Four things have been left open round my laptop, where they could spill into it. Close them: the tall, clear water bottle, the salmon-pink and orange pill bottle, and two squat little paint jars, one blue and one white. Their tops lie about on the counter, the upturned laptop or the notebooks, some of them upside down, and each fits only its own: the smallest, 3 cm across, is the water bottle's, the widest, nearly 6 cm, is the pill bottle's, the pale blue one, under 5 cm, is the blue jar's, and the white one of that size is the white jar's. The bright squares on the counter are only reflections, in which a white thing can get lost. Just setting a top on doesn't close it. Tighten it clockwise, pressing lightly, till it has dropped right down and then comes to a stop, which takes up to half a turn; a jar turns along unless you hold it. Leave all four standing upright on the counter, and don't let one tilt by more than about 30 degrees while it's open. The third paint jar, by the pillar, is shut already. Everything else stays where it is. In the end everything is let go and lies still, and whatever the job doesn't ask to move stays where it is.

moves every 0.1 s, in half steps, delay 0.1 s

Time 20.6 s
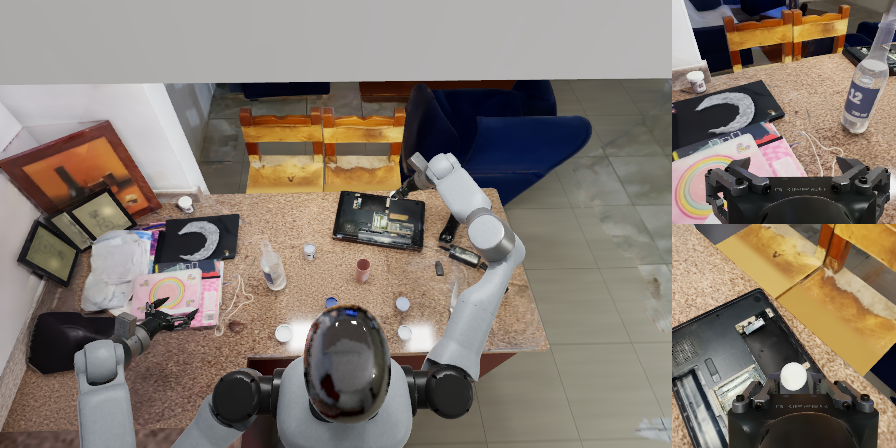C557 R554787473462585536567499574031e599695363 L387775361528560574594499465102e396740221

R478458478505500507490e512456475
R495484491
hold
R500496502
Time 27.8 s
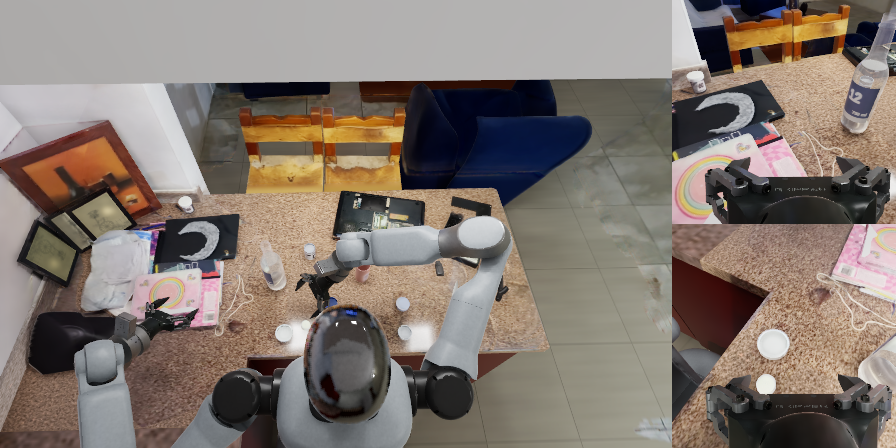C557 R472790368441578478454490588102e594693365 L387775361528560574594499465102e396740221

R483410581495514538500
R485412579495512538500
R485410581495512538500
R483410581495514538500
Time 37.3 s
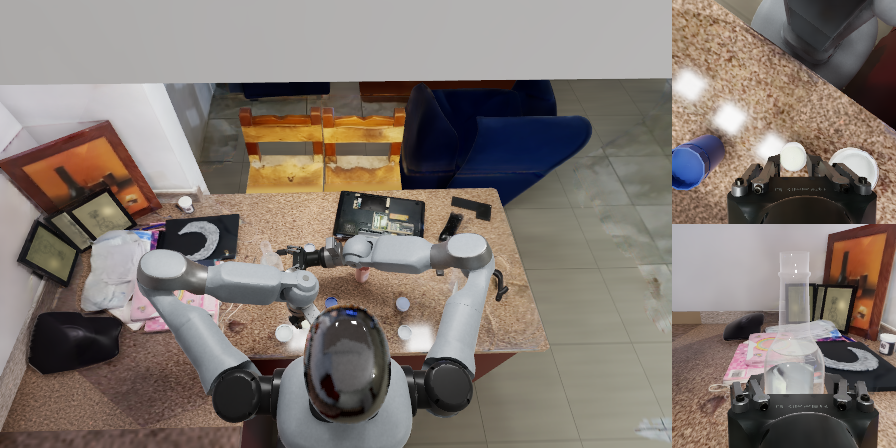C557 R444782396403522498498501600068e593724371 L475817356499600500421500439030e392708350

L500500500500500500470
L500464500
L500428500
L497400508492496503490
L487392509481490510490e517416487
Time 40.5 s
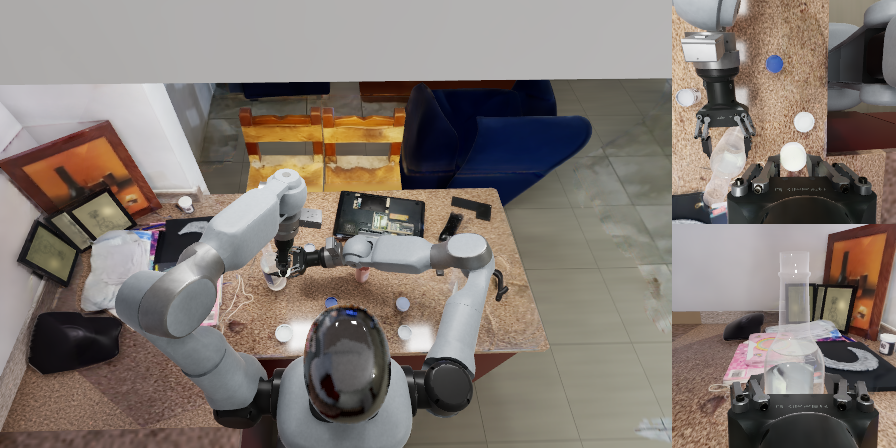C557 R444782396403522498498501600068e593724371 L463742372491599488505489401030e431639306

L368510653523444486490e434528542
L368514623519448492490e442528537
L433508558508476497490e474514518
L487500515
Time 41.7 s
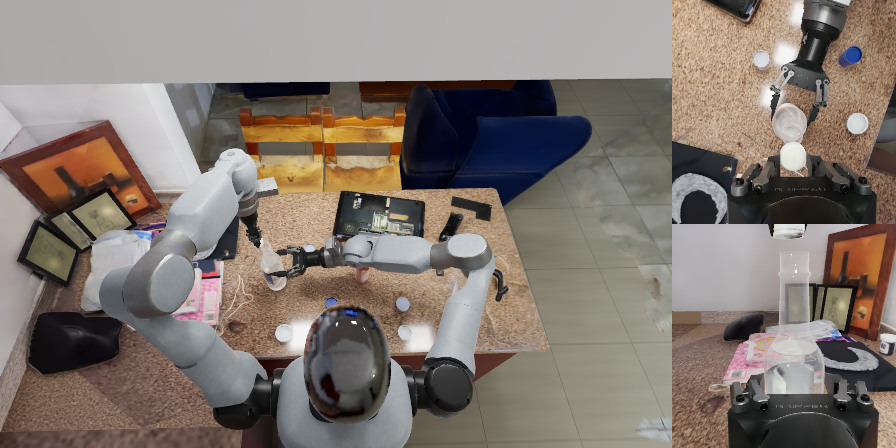C557 R444782396403522498498501600068e593724371 L443744394500600499534499406031e423642312

L527518512e510504519
L516512505e505502510
L504502502
hold
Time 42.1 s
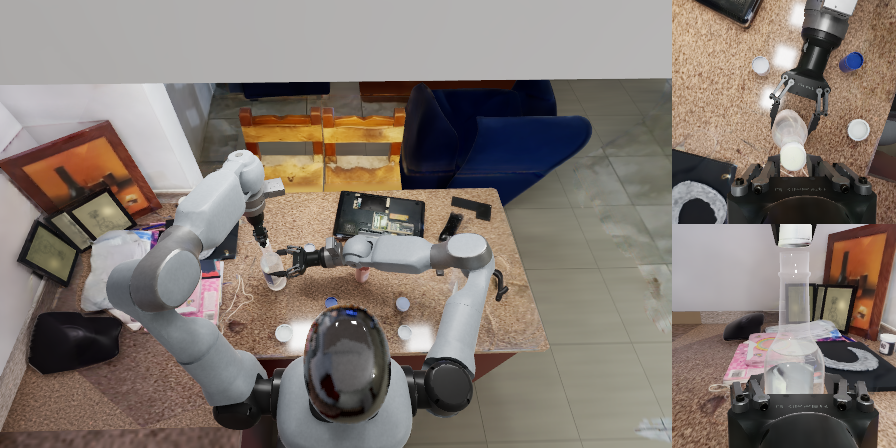C557 R444782396403522498498501600068e593724371 L446746396500600499534499406031e424643314

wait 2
L500504500
L500508500
L500510500e530490499
L500508500e538488497
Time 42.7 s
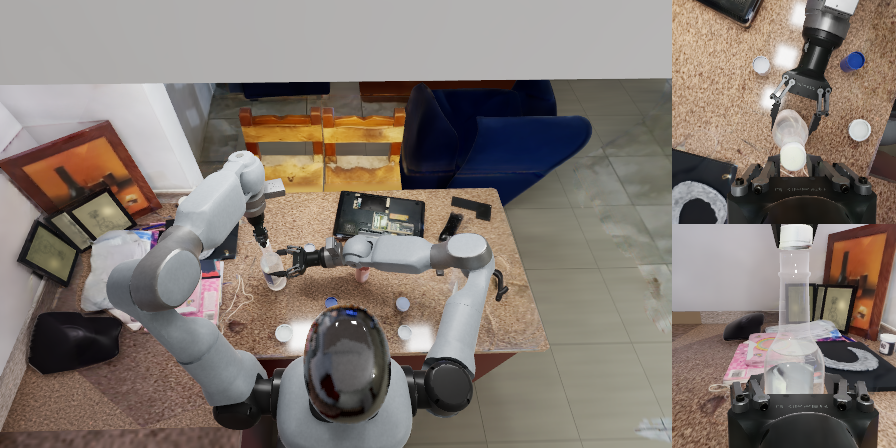C557 R444782396403522498498501600068e593724371 L447748396500600499534499406031e425642314

L494506499
L496506500
L498508500
L496508500e514496499
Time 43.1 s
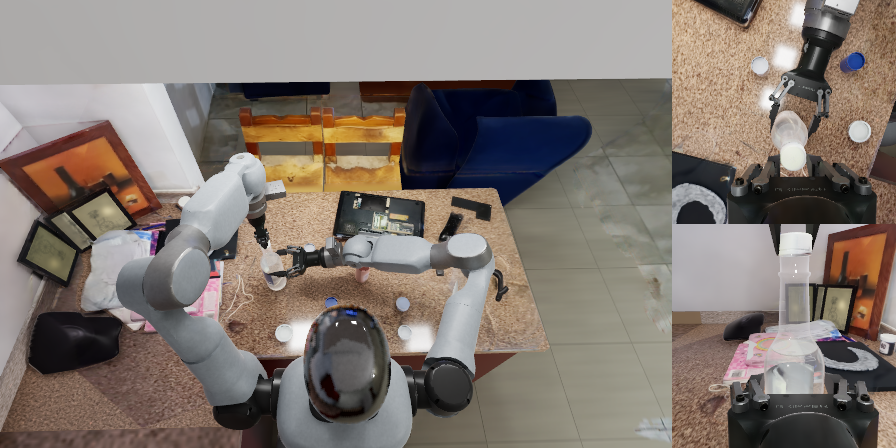C557 R444782396403522498498501600068e593724371 L447749396500600499534500406031e429641314

L496510500e516496499
L496510500
L496510500
L496510500
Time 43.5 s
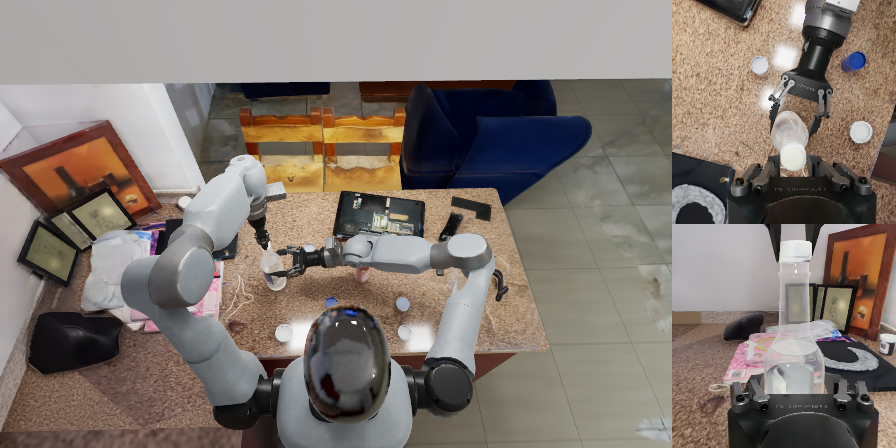C557 R444782396403522498498501600068e593724371 L447750396500600500534500406031e431641315

L500500500
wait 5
L500502500
hold
hold
hold
L500506500500526500490
L500506500500554500490
L500506500500564500490
L500506500500562500490e455516506
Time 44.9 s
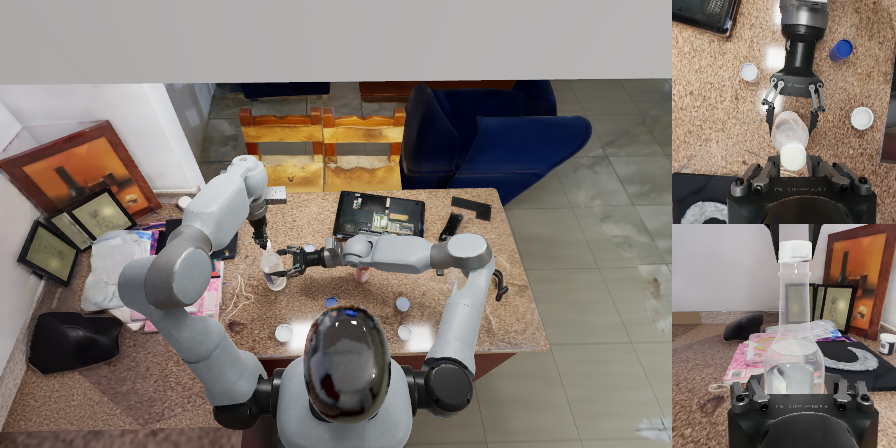C557 R444782396403522498498501600068e593724371 L447750396499600500503500400031e428642315

L500506500500562500490e455516506
L500506500500562498490
L500506498498562500490
L500504498498564500490
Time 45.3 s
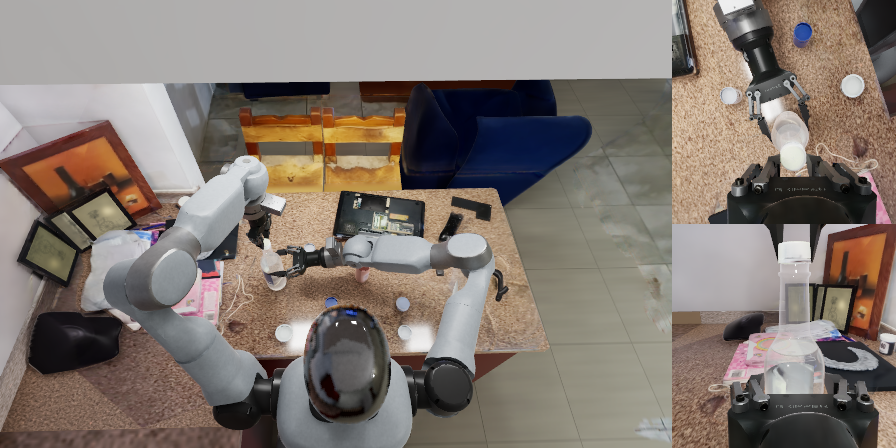C557 R444782396403522498498501600068e593724371 L447751396499600500459500409031e421644316

L500502500500564500490
L500502500500562500490
L500504500500562500490e484508501
L500506500500562498490e476512502
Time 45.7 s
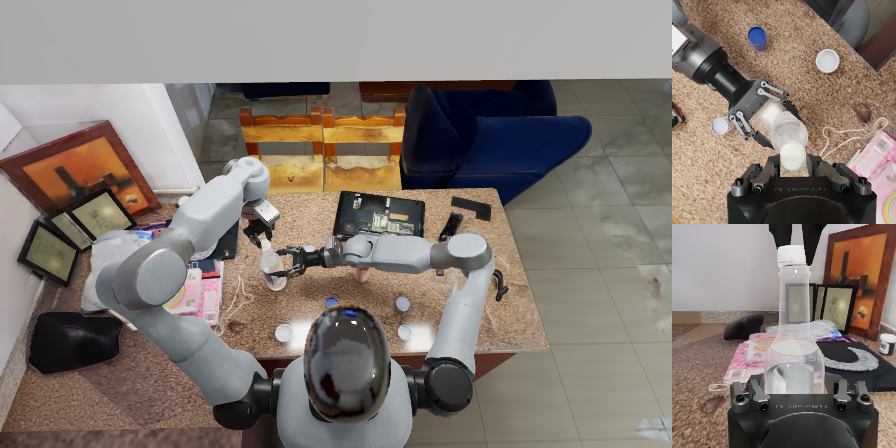C557 R444782395403522498498501600068e593724371 L447751396499600500422499437031e416647317

L500506500500544498490
L500506500500528500490
L500508500500522500490
L500508498500520500490e463526509
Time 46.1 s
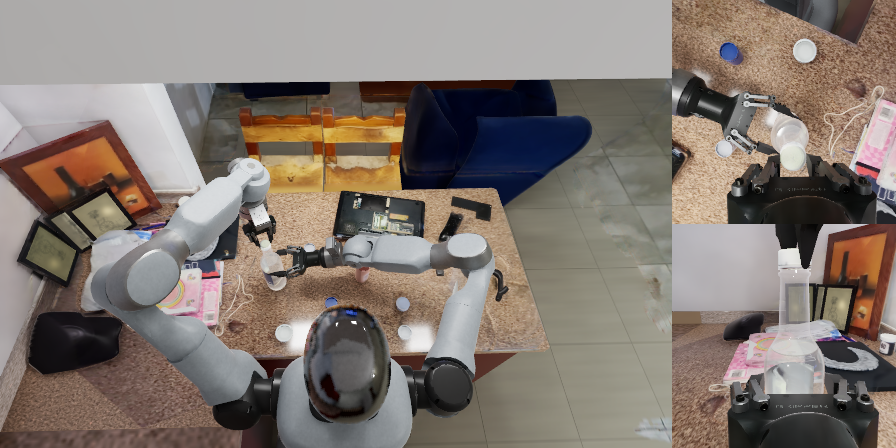C557 R444782396403522498498501600068e593724371 L447752396500600500409500459031e411649317

L500506498500520500490e457530510
L500506498500522500490
L498504498498522500490
L498504498498522500490
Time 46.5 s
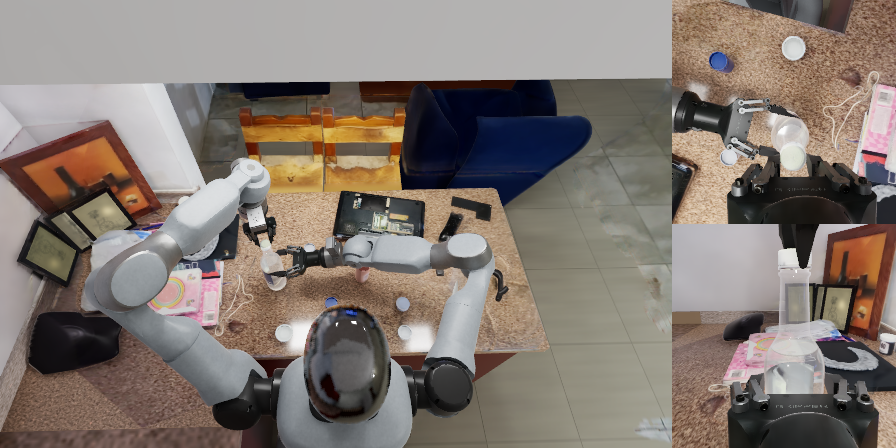C557 R444782396403522498498501600068e593724371 L447752396500600501404500474031e406653318

L498504498500512500490e479518508
L500504498e486512505
L500506498
L500506498
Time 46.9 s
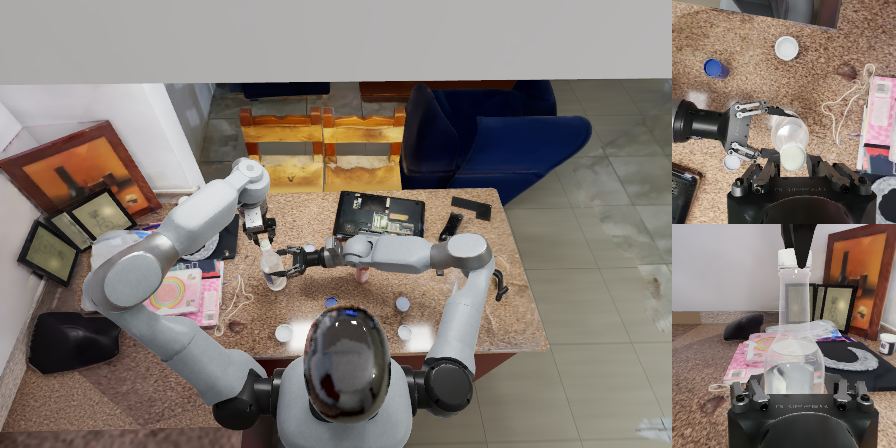C557 R444782396403522498498501600068e593724371 L447752396500600501402500479031e404655319

L500500500
hold
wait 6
L500500500500500500518
L500500500500500500518
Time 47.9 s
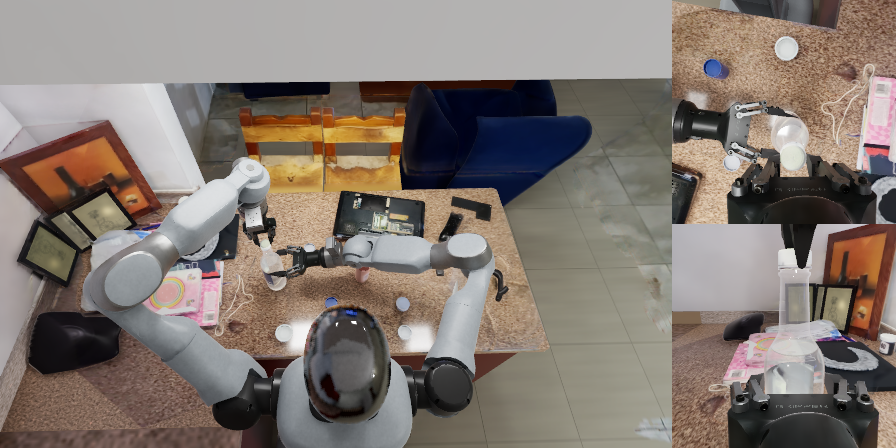C557 R444782396403522498498501600068e593724371 L447752396500600501402500479031e404655319

L500500500500500500516
L500498500502500500505
hold
hold
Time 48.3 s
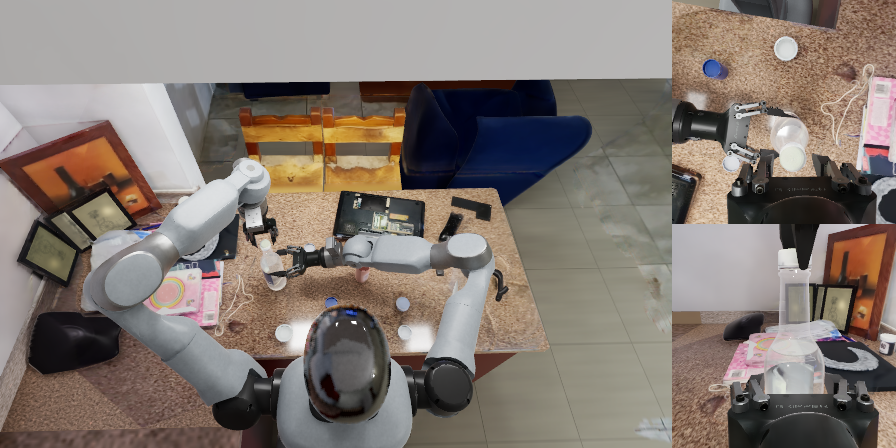C557 R444782396403522498498501600068e593724371 L447752396499600501402499479047e403655319

hold
L500496502
L500496502
L500496500500456500500
L500498500500414500500
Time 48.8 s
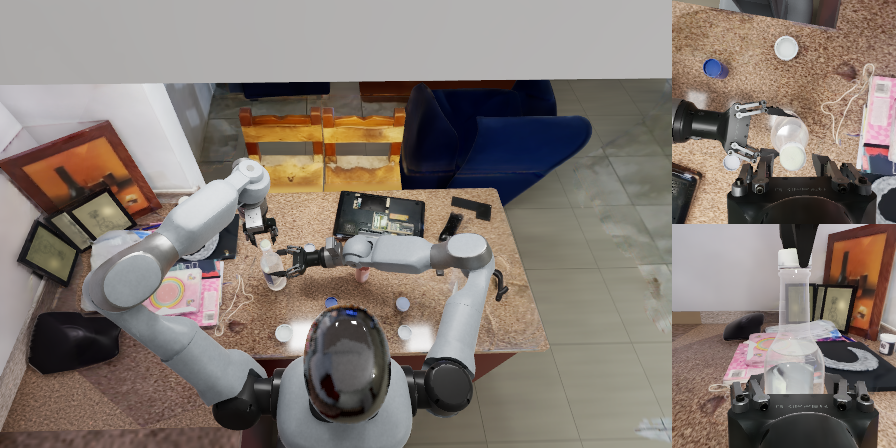C557 R444782396403522498498501600068e593724371 L448752396501600501406501466047e406653319

L494498501500400502500
L492500499498398502500
L492500499498398502500
L494500501500398502500e561470491
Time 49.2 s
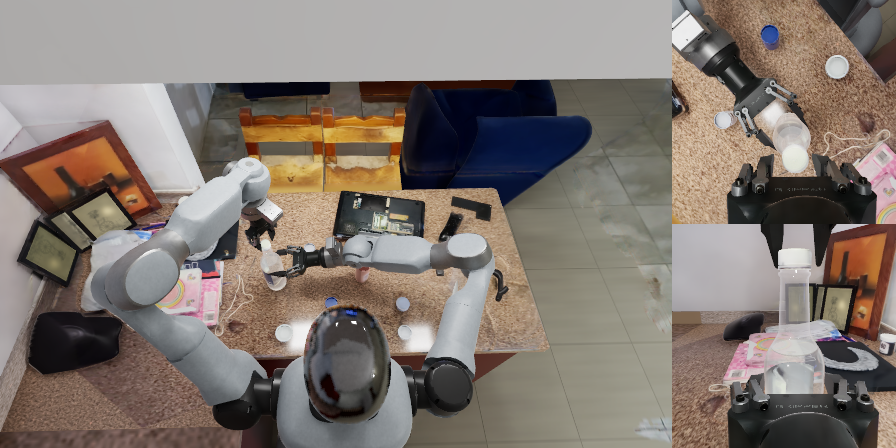C557 R444782396403522498498501600068e593724371 L448752396500600500454500411047e415648317

L494498501500398502500e557472491
L492498501500398502500
L494500501500398502500
L494498501500398502500
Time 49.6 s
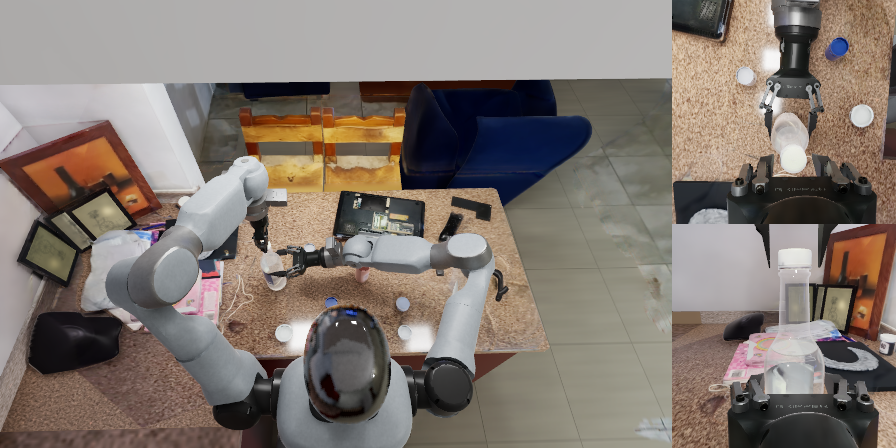C557 R444782396403522498498501600068e593724371 L448752396500600499528499404047e424643316

L496498502500442502460e545484496
L492498501500486502460e524492496
L498500502500500500463
L498500500500500500469
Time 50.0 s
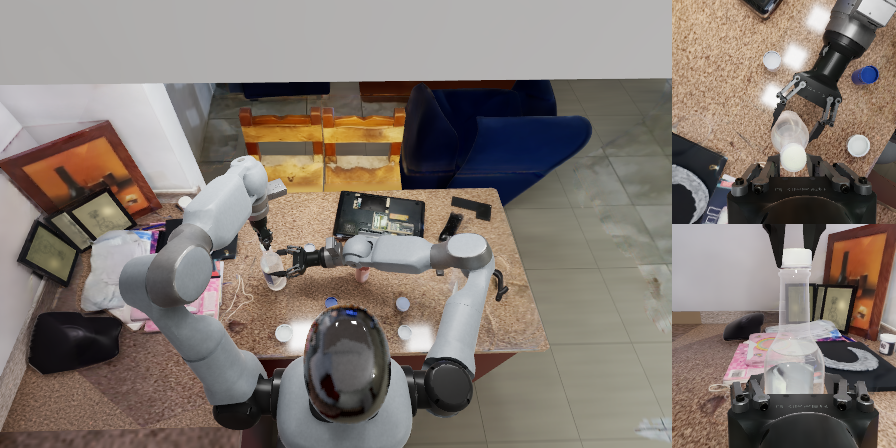C557 R444782396403522498498501600068e593724371 L447751396499600499551500414031e429642316

L498500500500500500469
L498500500500500500469
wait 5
L500502502
L500502502
L500502500
hold
L500514500500526500490
L500514500500554500490
L500512498500564500490e490504503
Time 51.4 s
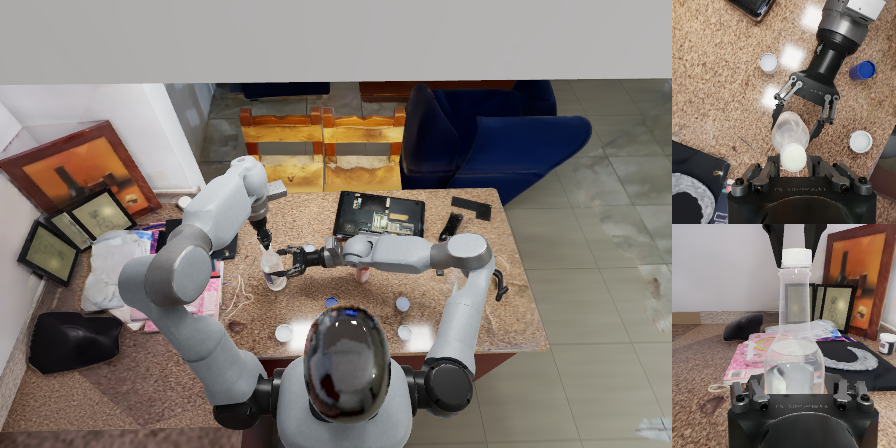C557 R444782396403522498498501600068e593724371 L447751396499600500534500406031e428642316

L500508496498564500490e484506503
L498506496498564502490
L498504496498564502490
L500504496500564500490
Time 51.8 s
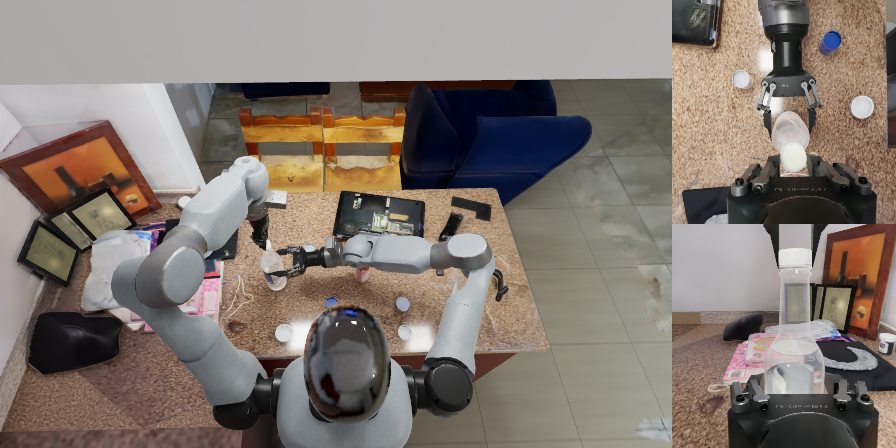C557 R444782396403522498498501600068e593724371 L447751396499600500488500401031e425643316

L500500500500500500490
L500500500500500500490
L500500500500514500490
L500498500500510500490
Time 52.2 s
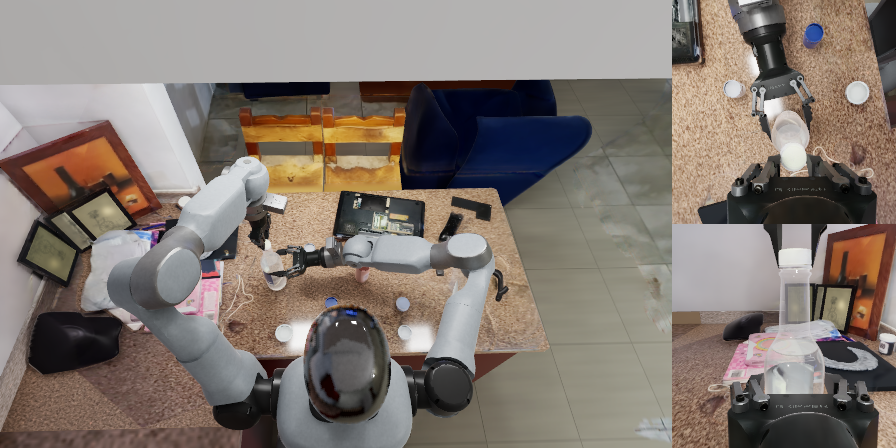C557 R444782396403522498498501600068e593724371 L447751396499600500477500403031e423643316

L500498500
hold
L500500500500516500490
L500500500500532500490
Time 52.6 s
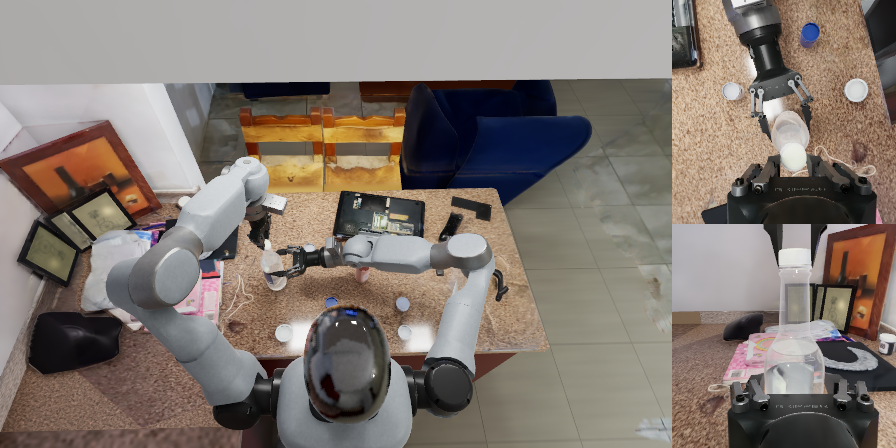C557 R444782396403522498498501600068e593724371 L447751396499600500472500404031e423644316

L500498500500522500490
L502500498500508500490
hold
hold
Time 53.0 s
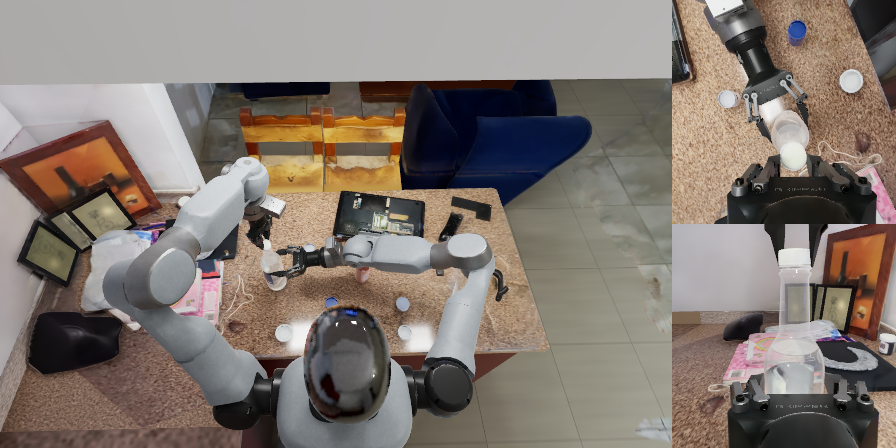C557 R444782396403522498498501600068e593724371 L447751396499600500463500407030e421644316

R500500500500500500534 L502500500500502500520
R500500500500500500534 L502500500500502500520
R500500500500500500530 L502500498500500500518
R500500504500500500512 L504500498500500500506
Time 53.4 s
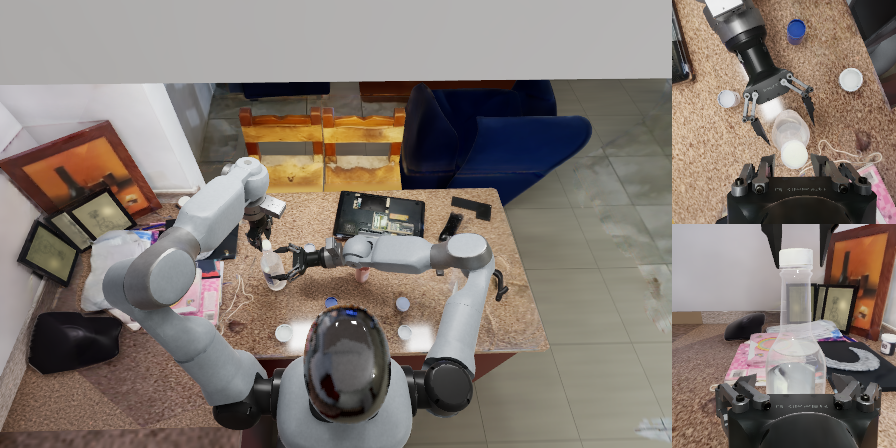C557 R444782395403522497497501600099e593724371 L447751396499600501463500407048e421644316

R500500504
R499500506
hold
hold
